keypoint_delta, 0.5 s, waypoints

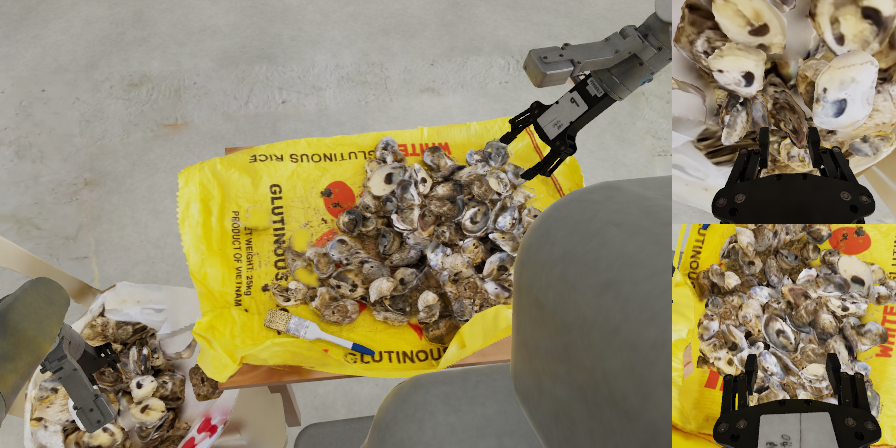R 270 561 459, -55 82 -15, -26 0 96, 62. L -420 893 230, 0 100 0, -81 0 -58, 35. Camera 782, 0 86 52, 100 0 0

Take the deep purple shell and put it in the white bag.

R500500500501500496499500505 L501500499494499495505500504
